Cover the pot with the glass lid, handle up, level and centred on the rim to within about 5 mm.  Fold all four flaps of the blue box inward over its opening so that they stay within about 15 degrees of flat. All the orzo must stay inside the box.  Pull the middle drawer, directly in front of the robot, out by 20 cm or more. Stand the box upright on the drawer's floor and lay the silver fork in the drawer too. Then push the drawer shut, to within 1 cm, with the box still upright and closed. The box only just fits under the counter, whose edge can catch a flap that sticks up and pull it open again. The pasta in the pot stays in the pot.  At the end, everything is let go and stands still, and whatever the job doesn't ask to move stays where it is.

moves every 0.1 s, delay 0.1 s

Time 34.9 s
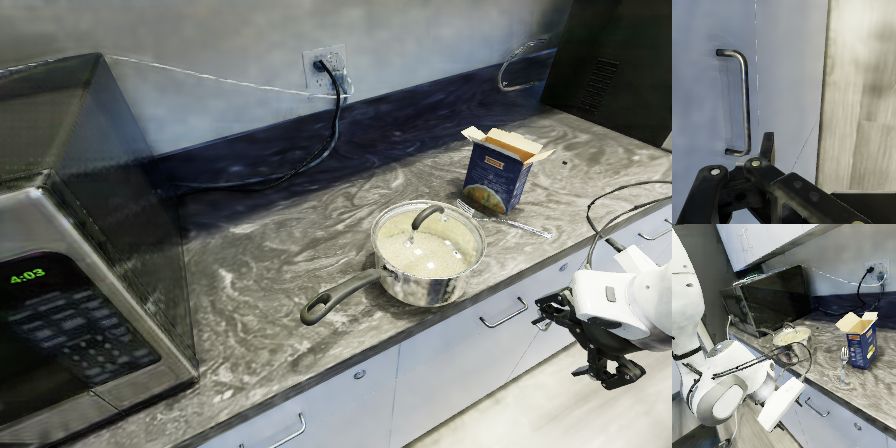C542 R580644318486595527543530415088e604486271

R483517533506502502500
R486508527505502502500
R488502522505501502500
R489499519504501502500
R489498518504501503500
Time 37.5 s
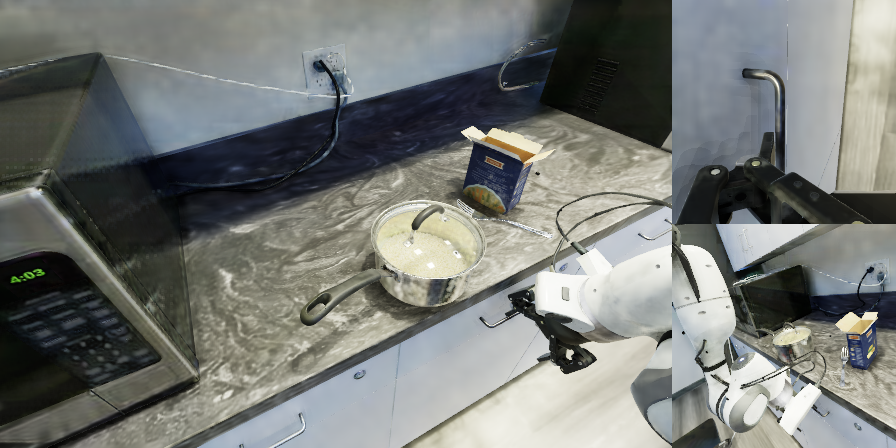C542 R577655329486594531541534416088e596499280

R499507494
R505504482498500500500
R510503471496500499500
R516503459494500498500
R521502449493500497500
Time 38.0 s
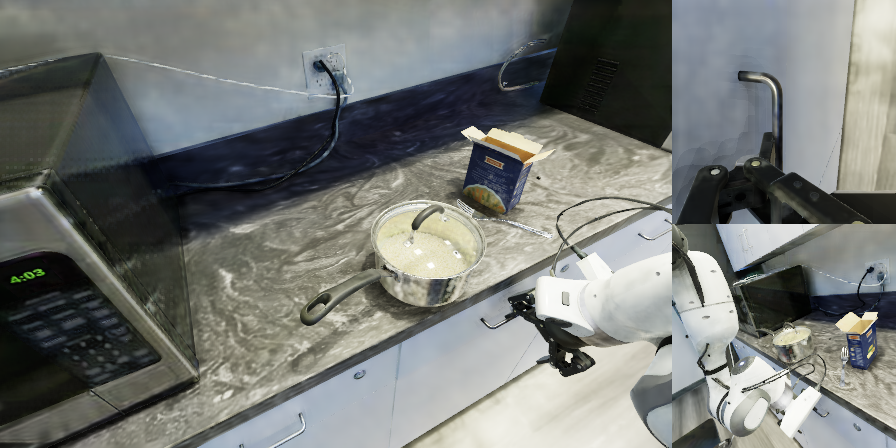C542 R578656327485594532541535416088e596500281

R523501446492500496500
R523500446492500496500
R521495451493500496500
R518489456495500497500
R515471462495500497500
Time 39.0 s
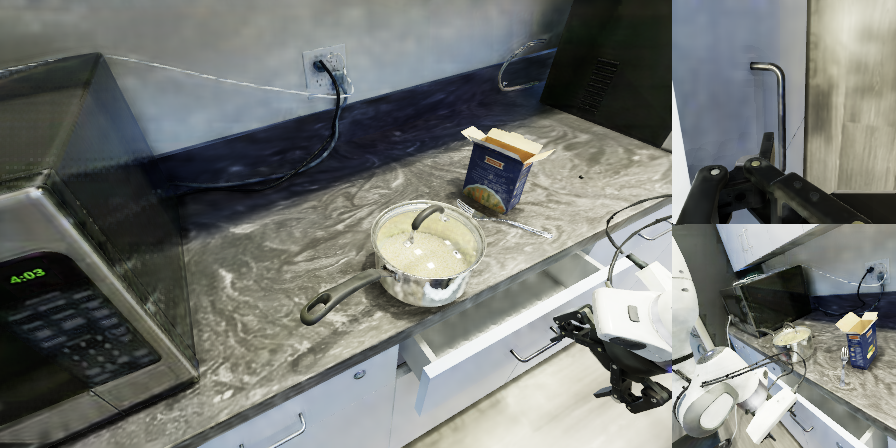C542 R586638310490597523541525412088e606481266

R488444519
R484466526500498500500
R483491529500498500500
R485508533501498499500
R490514525
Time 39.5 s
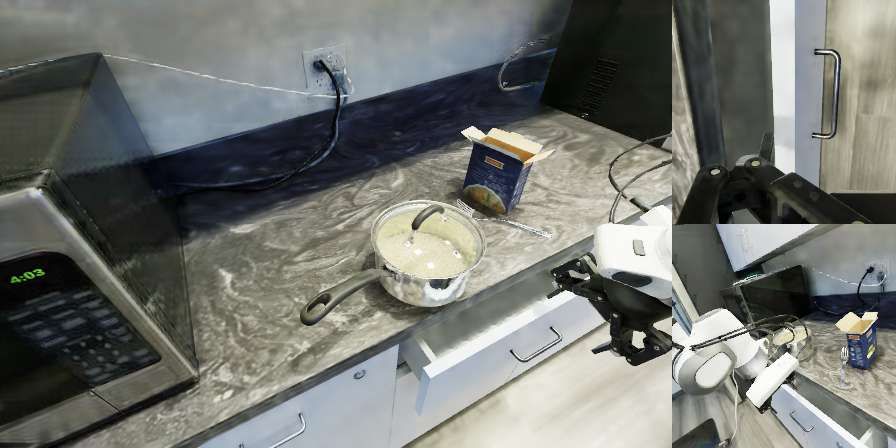C542 R580623320487596525540528413088e617471254

R494515516499498498500
R496511509499497498500
R497507505499497499500
R497504504
R497502503
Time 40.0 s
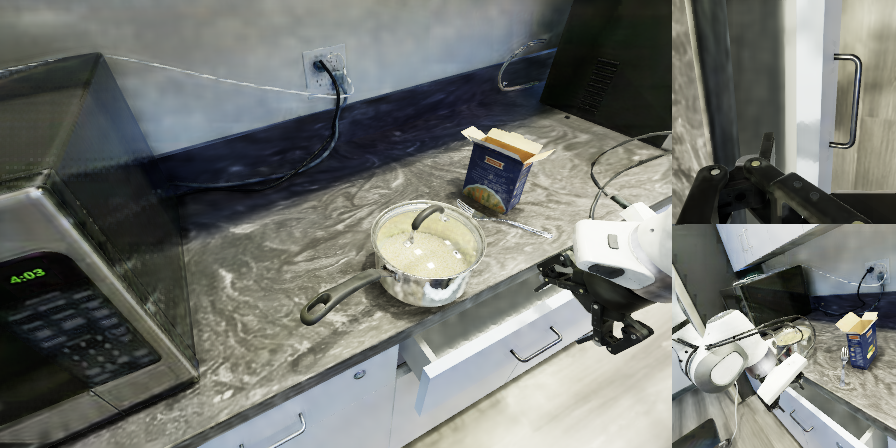C542 R579626323488596524540527413088e615473257

R498502503
R499502501
R500502500
hold
hold
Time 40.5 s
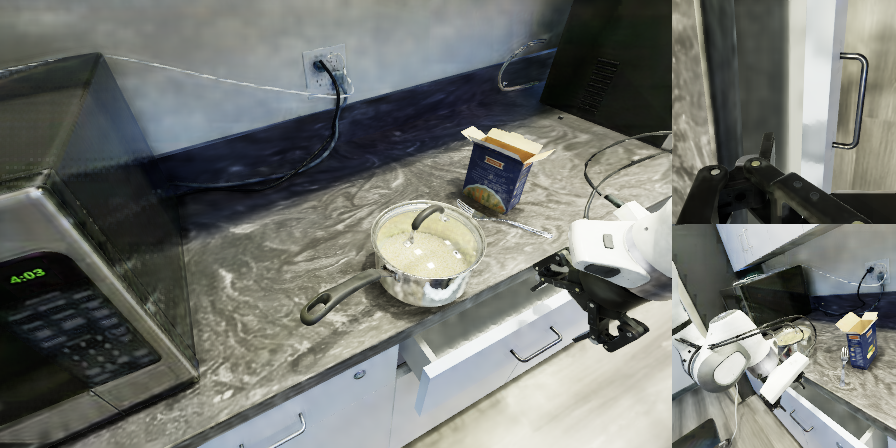C542 R579626323488596524542527414088e615473258

hold
hold
hold
R500508499
R501517498
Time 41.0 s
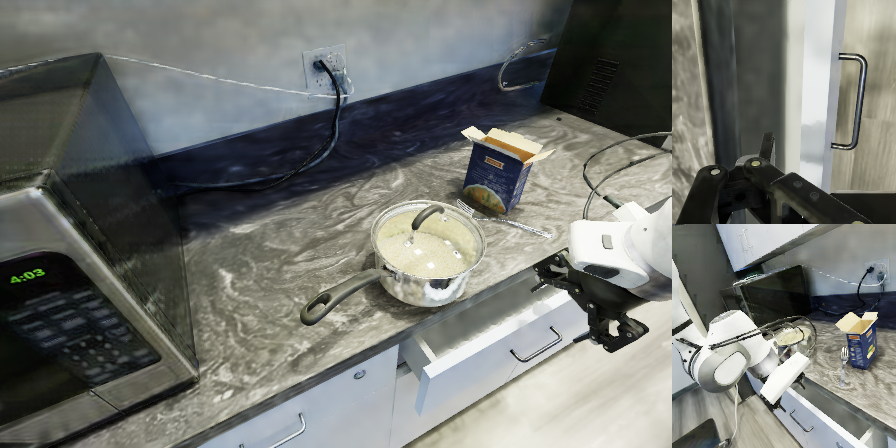C542 R579627323488596524542527413088e614474260

R501527498
R500533500
R501528497
R502520493
R504510488501501501500
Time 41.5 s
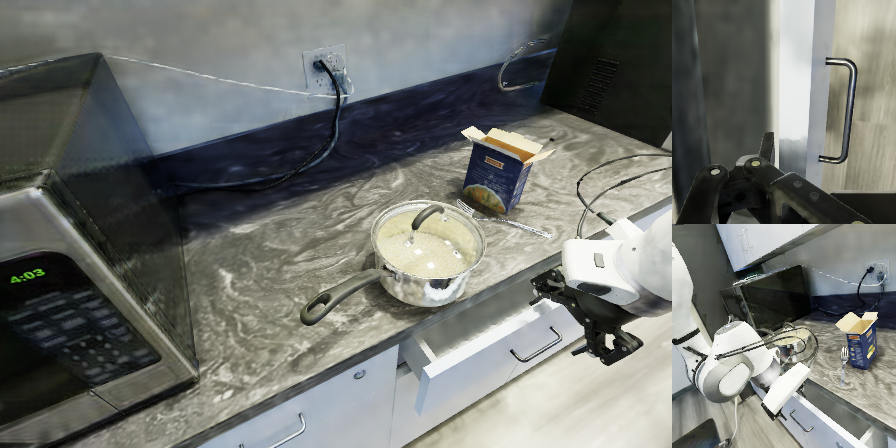C542 R580636321490597522543524413088e611478264

R505503485500501500500
R512500471495501498500
R519498458491501496500
R528496438485501493500
R536493422481501491500
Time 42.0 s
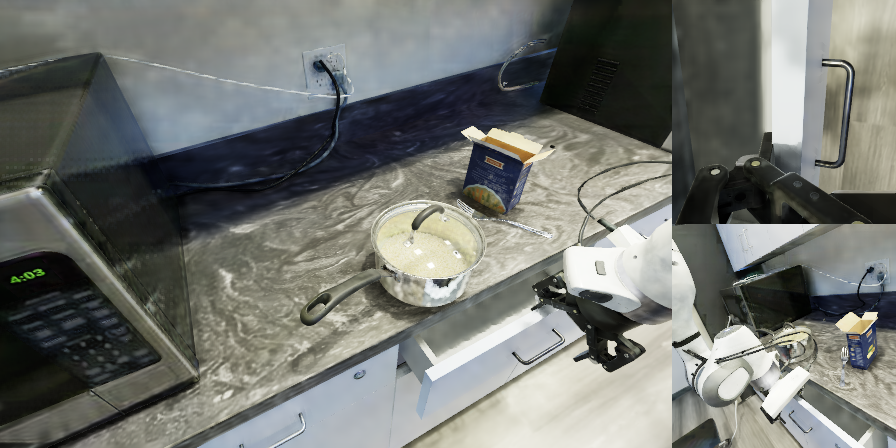C542 R582636317491598519544521412088e612477263

R541492412479501490500
R544491407479501490500
R540491415482501491500
R536491426484501492500
R525486449490500495500
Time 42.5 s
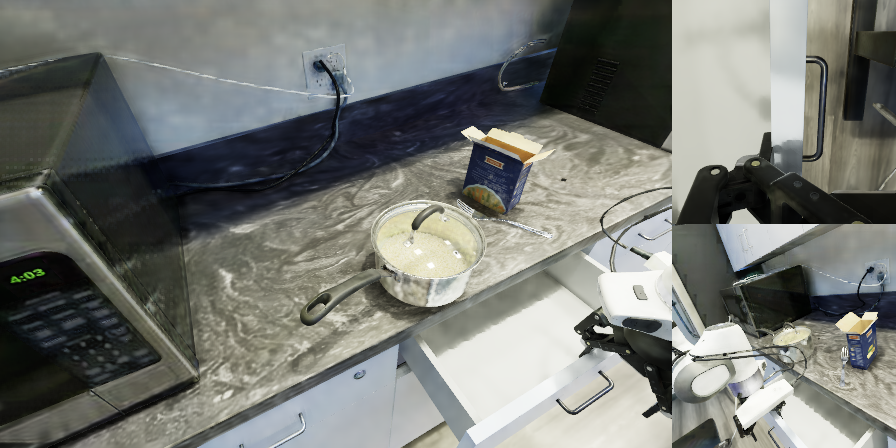C542 R593634292502600494543494410088e621470254

R516481470495500497500
R507472490
R502464502502500501500
R501470504503500501500
R501478502503501501500
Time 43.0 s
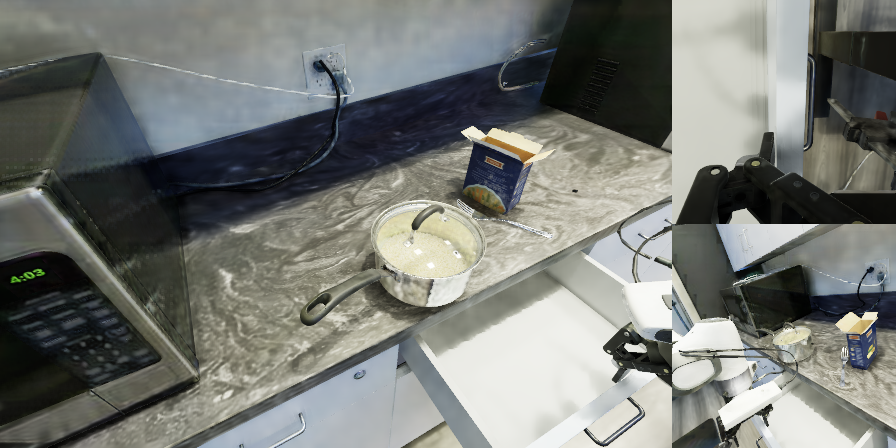C542 R595627288504599489544489411088e625466244

R502488498
R504494495
R504497495
R503497495
R502497497
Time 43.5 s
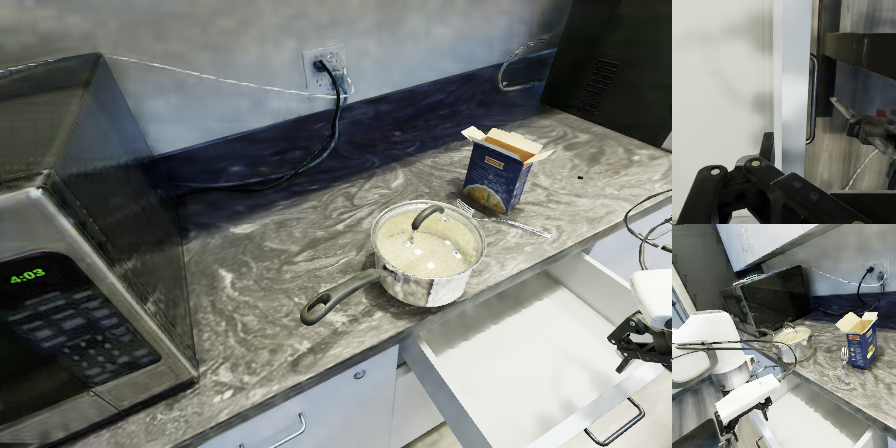C542 R595625287504599490544489411088e628465239

R501497498
R500497499
hold
hold
hold
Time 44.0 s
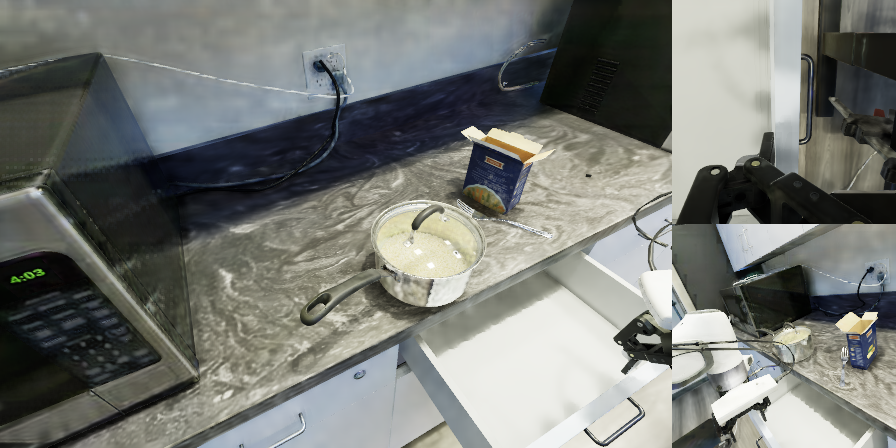C542 R596624287504600492543491410088e629465236

hold
hold
R498490502
R497479503
R489471514501503500500
R481466525502505501500
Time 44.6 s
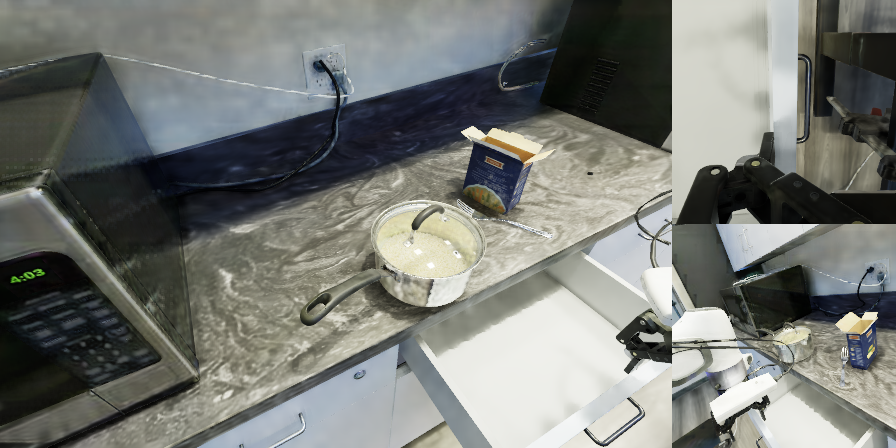C542 R595619288504600491542491410088e630464234

R469466542502509501500
R460469554502512501500
R453472565502515501500
R450476571502517500500
R450481575501517499500
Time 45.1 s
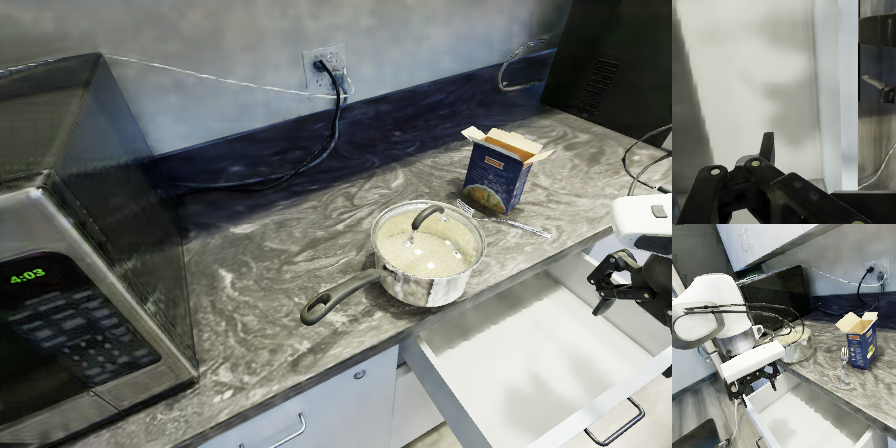C542 R582606305500600497529497404088e630465233

R450485578500517498500
R451487579500517498500
R452489579500517498500
R455495568500515498500
R457501557500512498500
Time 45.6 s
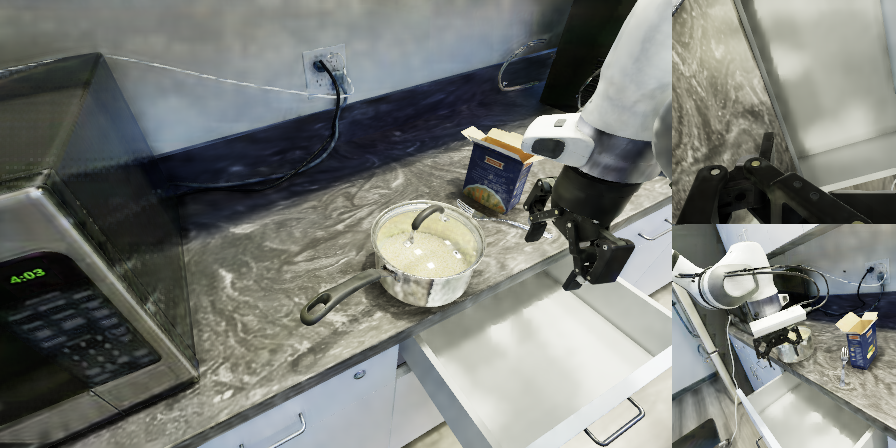C542 R563595332498600500507500400088e623468247

R460509539499508498500
R462515526499505498500
R470516517499503497500
R479515512499501497500
R485513511500501497500
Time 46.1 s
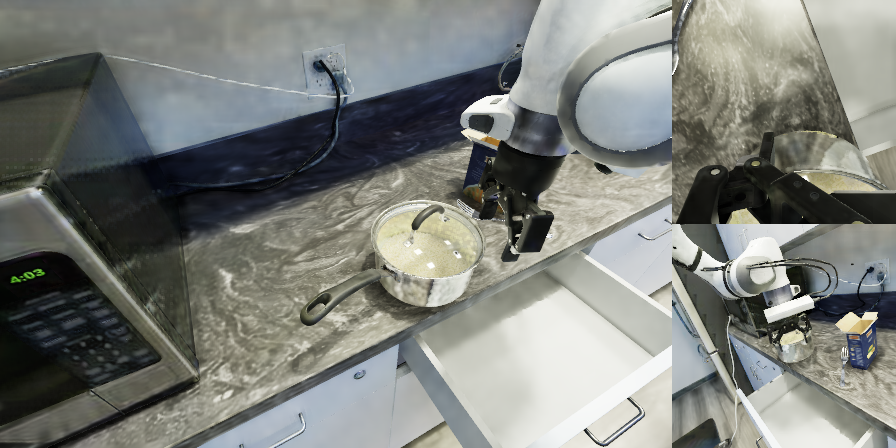C542 R550596338497600499503499400088e618472256

R489511511500501497500
R490510510500501497500
R488510509
R486510508
R485510507
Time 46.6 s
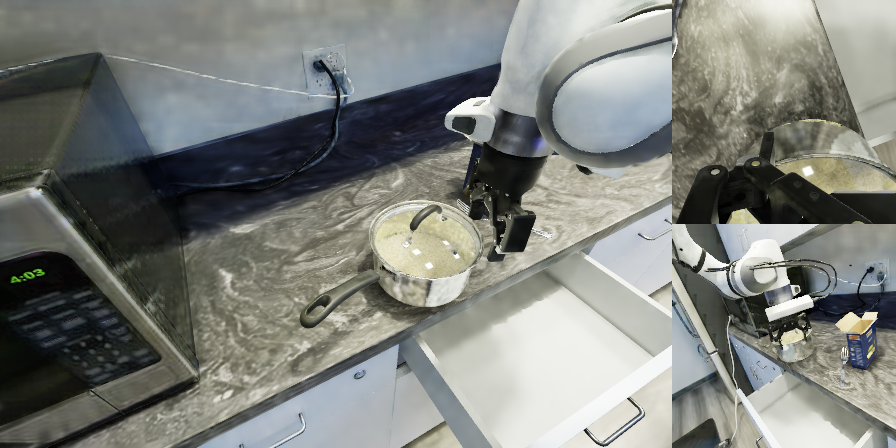C542 R547596338498600499502499400088e616473258

R488511507
R492511507
R495511507
R497512507
R497512507
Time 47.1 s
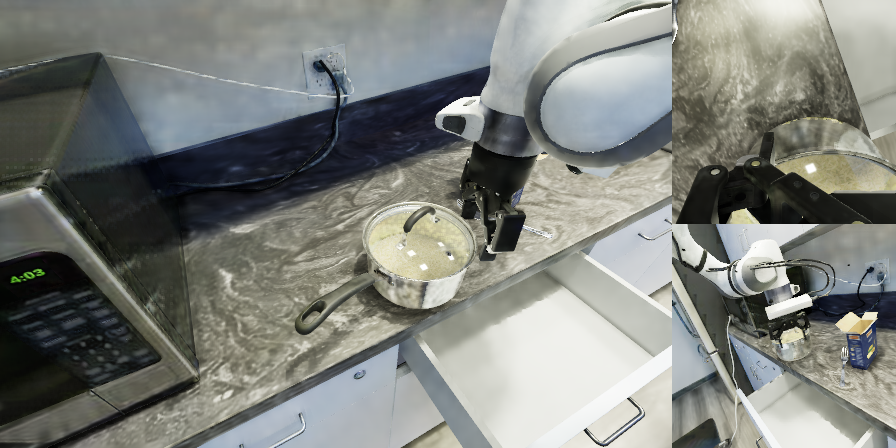C542 R545596339497600499502499400088e615474259

R497512507
R498511506
R499508504
R501504503
R501500503
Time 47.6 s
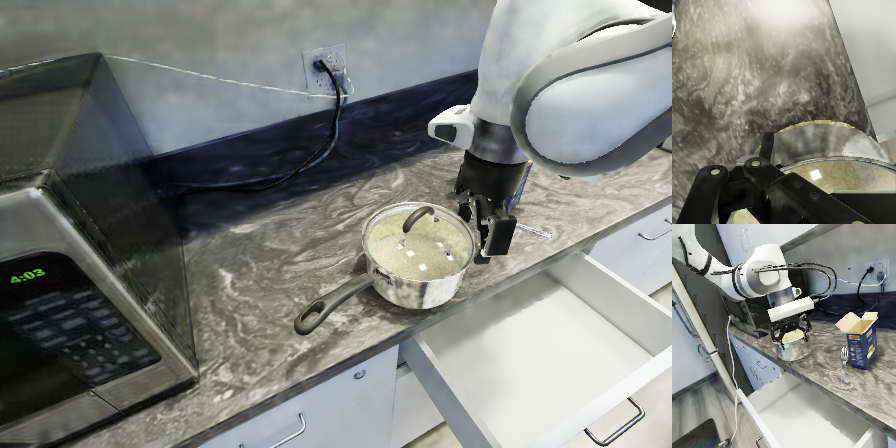C542 R544599340500600499502499400088e614475262

R501497503
R501497502
R501497502
R501497502
R501497501
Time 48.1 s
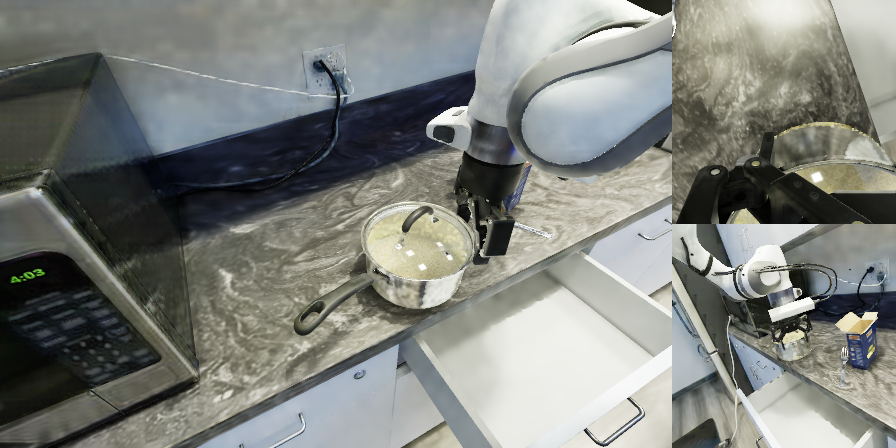C542 R544599340500600499502499400088e614476262

R501498501
R501498500
R501498499
R501499498
R501499498
R508489499
R516480499
R522469506500497500500
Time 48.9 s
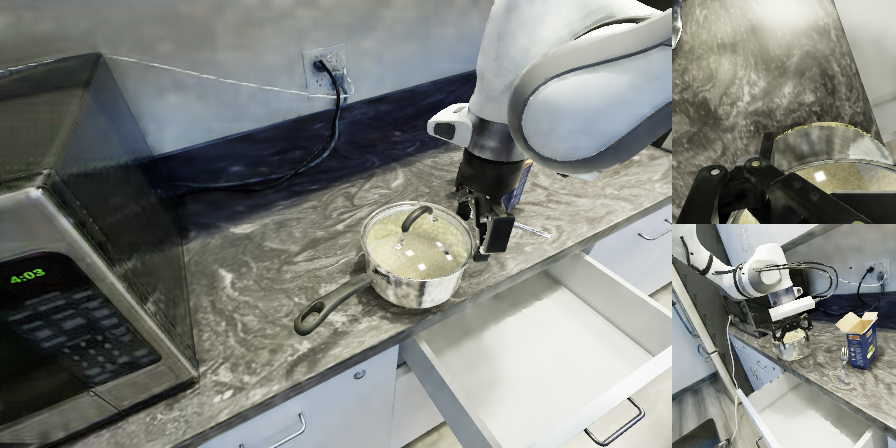C542 R545597341499600500501500400088e614475261

R528463510499494500500
R529459525498487499500
R526457539497483500500
R523458555496478500500
R521461565495475500500
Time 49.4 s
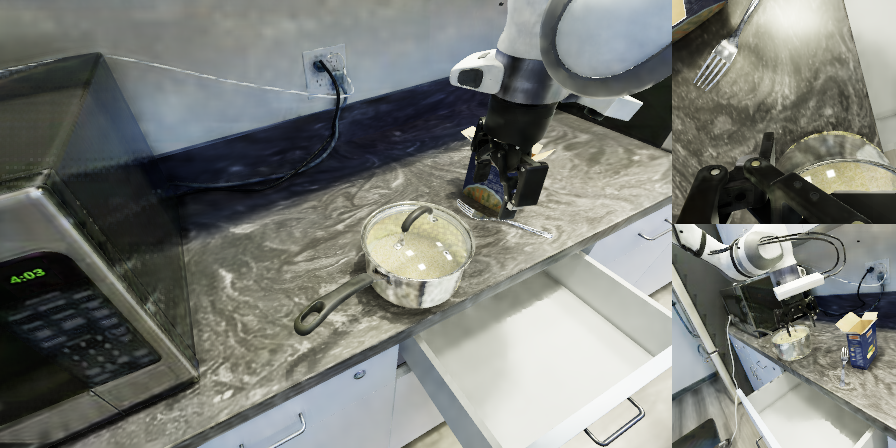C542 R554580352501600502514502401088e618473260

R518472569494475500500
R515484571494475501500
R512497569494477501500
R511504568494478500500
R509510565495480500500
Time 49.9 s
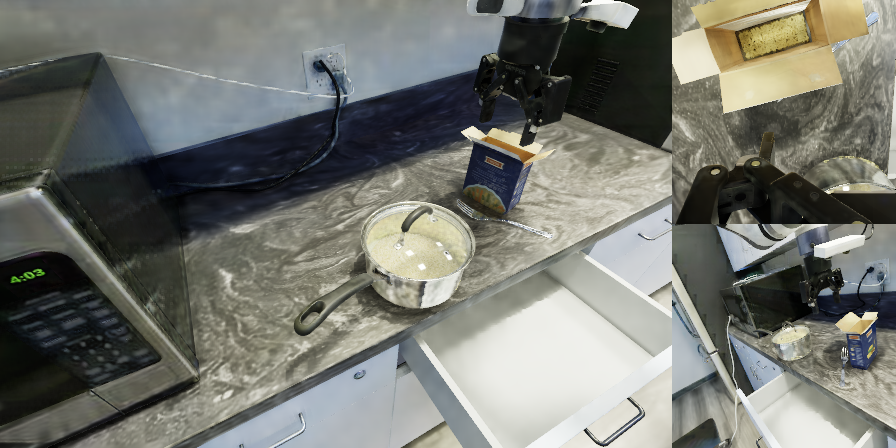C542 R563568377502600500543499410088e617481272

R507513563496481500500
R503517558496484501500
R501520555496487501500
R497521547496490501500
R494522542497493501500
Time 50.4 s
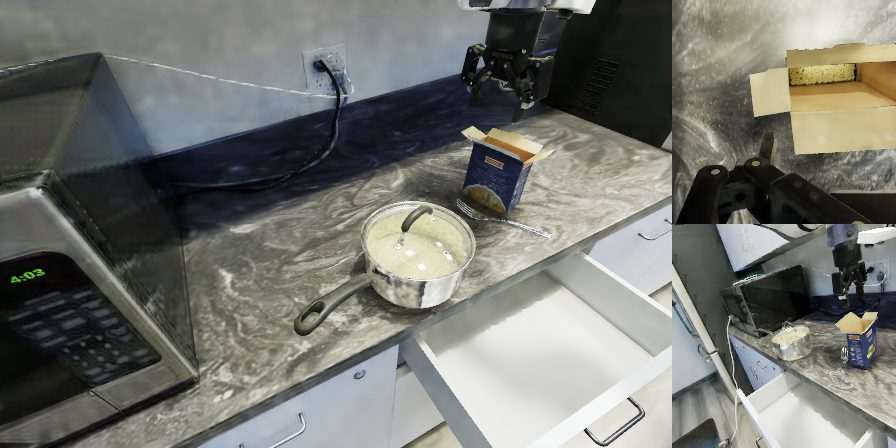C542 R565571394503600498555497417088e615494285

R494519529497495501500
R495515519498496502500
R497511511498497501500
R500507506498497501500
R501506503498497501500
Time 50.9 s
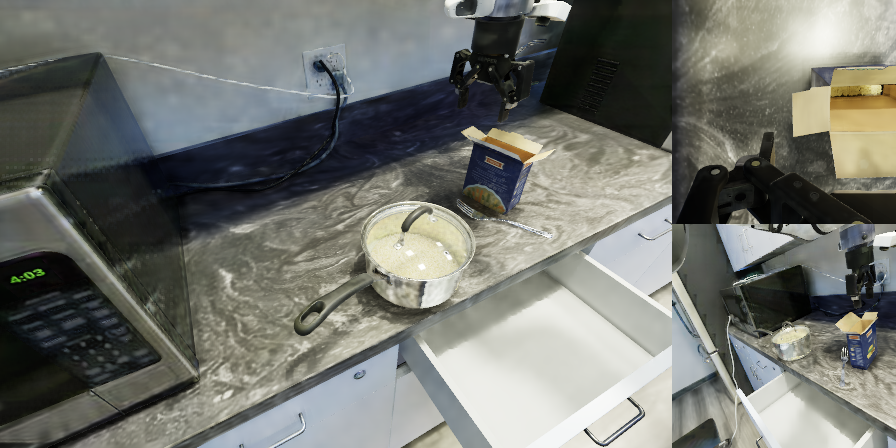C542 R563574401503600498557497418088e612504293

R502507502498497501500
R502508502498498501500
R502507501
R502504501
hold
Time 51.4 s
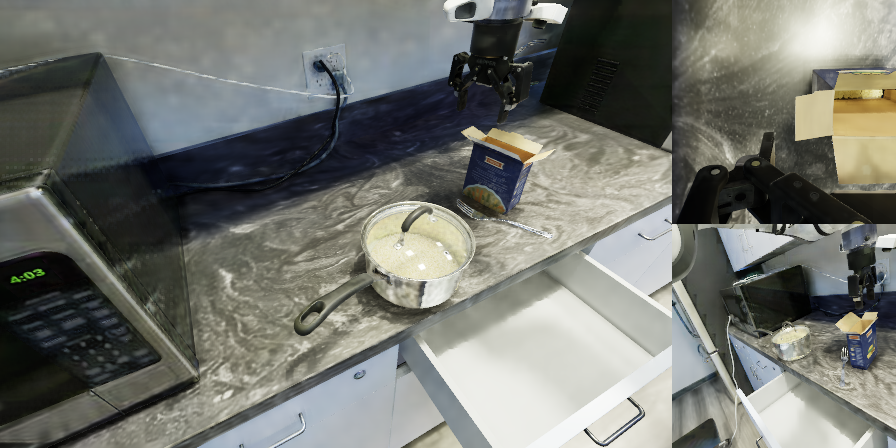C542 R564576402503600497559495419088e611507294

hold
R498498498
R498498498
R498499498
R499500498
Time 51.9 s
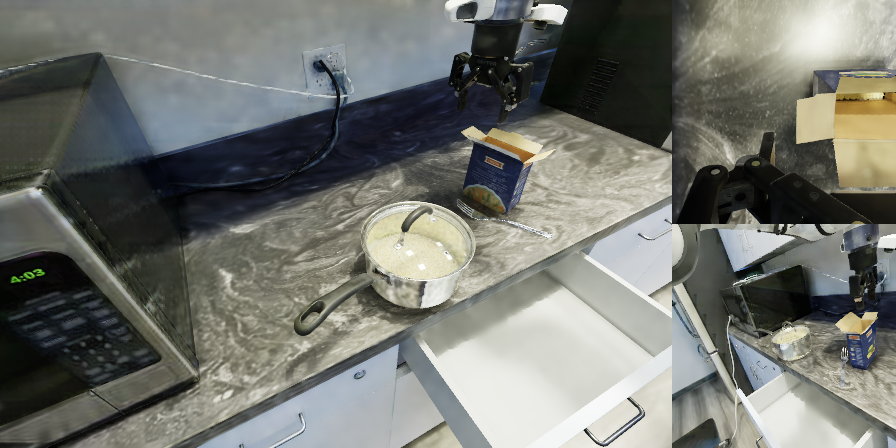C542 R564575402502600497559496419088e612507294

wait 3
R502514501
R504528503499501500500
R504541502498501499500
R503549502498500498500
R502543501498500498500
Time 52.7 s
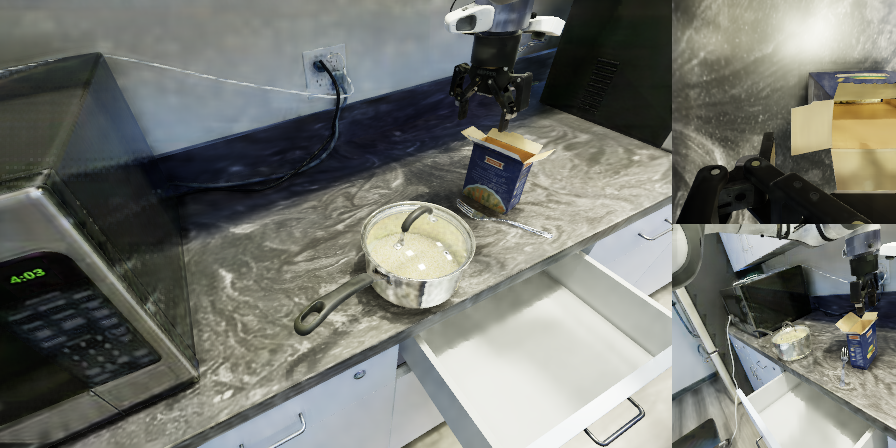C542 R565583400504600493558492419088e612509295

R502534500499500498500
R504516499499500497500
R507503497499500497500
R509492495499500496500
R511486493498500496500
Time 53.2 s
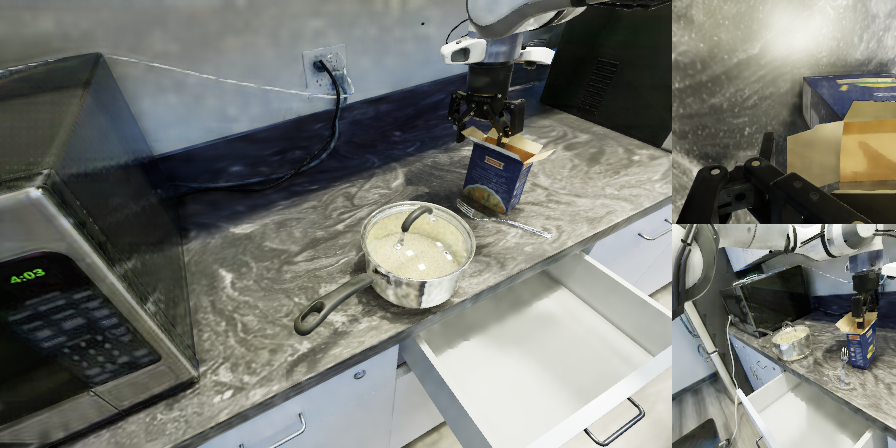C542 R566591398505599488558487420088e611513297

R511481492498500495500
R512477492499500495500
R511476492499500496500
R511476492500500496500
R512477492499500496500
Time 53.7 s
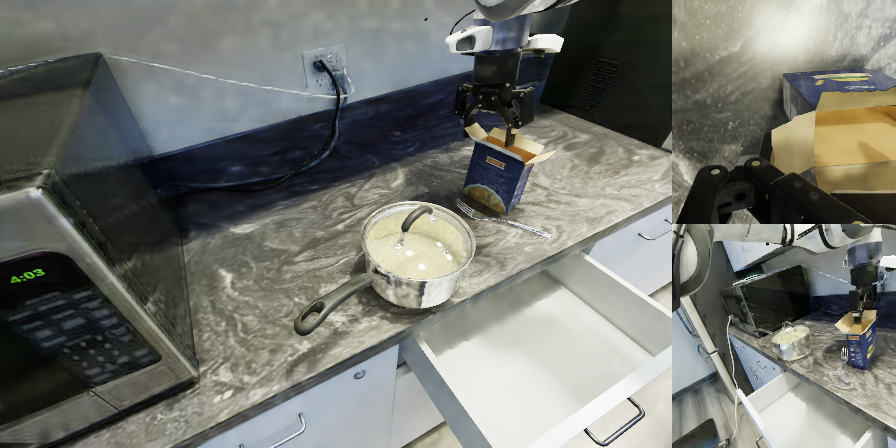C542 R568585395507598484558483420088e612511296

R513478491499500496500
R515482489498499495500
R515485487497499494500
R515493488499499495500
R514499490501499497500
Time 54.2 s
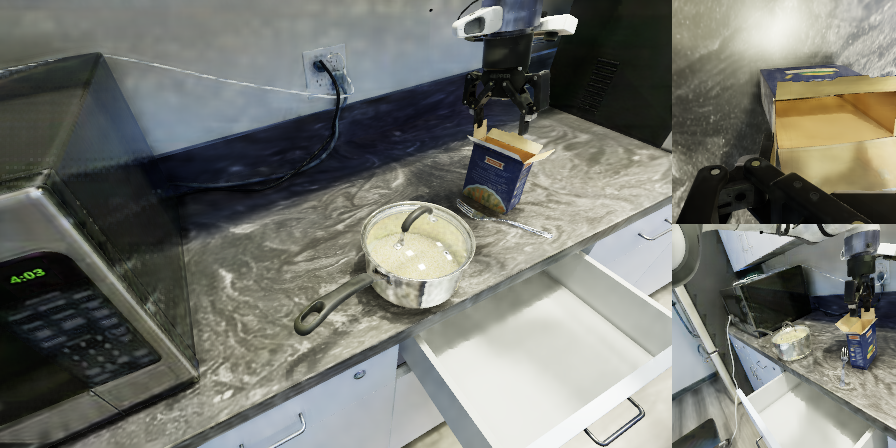C542 R571579391510598480557478421088e613506294

R514503490503499498500
R514505490504499499500
R514511489505499500500
R513517487505499500500
R511518489504499500500
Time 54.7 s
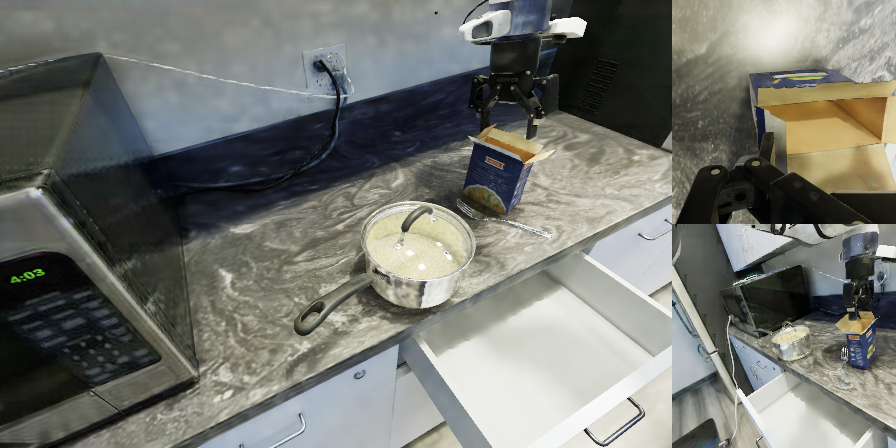C542 R574582388510598483557480420088e615501292

R508516490
R506510493
R504505496
R505493495504500502500
R506482493507500503500
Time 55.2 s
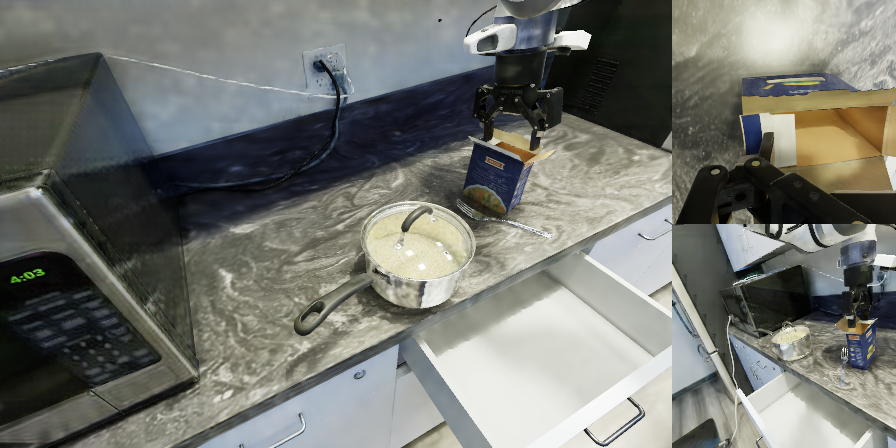C542 R575584387510598484558482420088e617495288

R509478490509500505500
R511477485510500506500
R514482480510500507500
R515488477510499507500
R517495475510499506500
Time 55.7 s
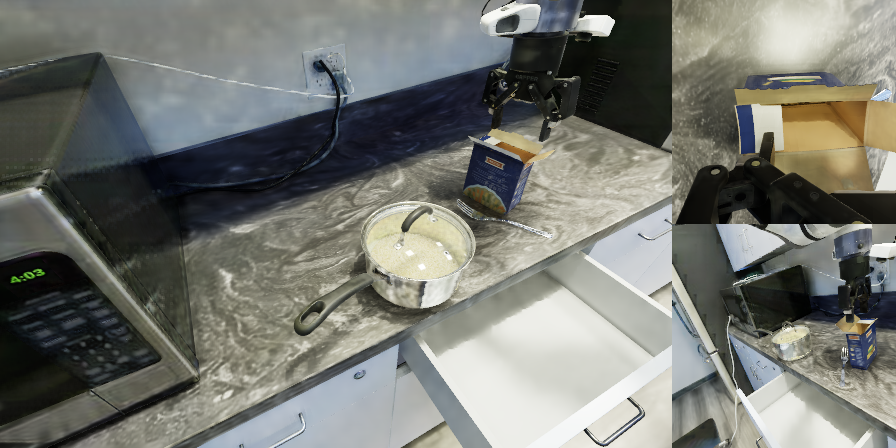C542 R577577384502600494558494419088e621486280

R517499474510499506500
R515509476509500506500
R514517478509500505500
R509525485507500503500
R505530491505499502500
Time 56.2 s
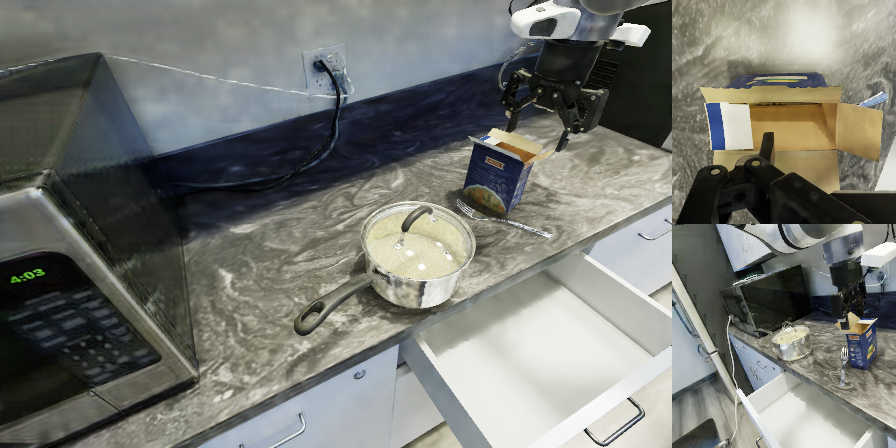C542 R581581379498600502558503418088e625479272

R499525499503499502500
R495519507503499502500
R492508514503499501500
R490500518503499501500
R488492520503499501500
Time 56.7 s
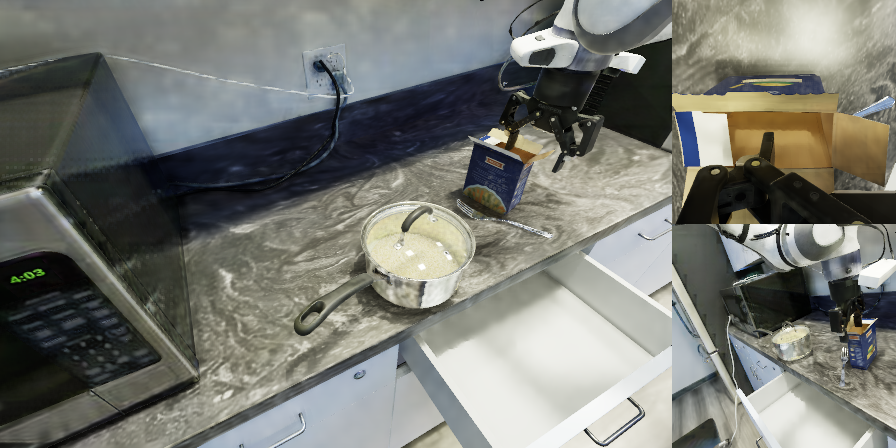C542 R580587378497600502558504419088e625479273

R488487521
R488484521
R489483520
R488485520
R488489520
